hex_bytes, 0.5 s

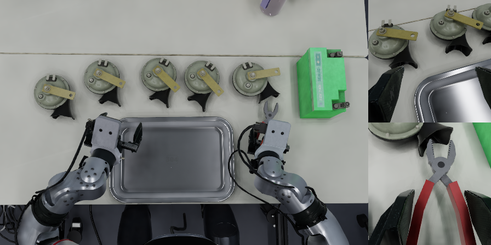R 209 869 139, 16 66 73, 98 -2 -20, 53. L -131 794 146, 23 56 80, 96 0 -28, 77. Camera 915, 1 98 18, 100 -1 0

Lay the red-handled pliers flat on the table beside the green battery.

8579D1721B697F153E6A08008008008008008000C8
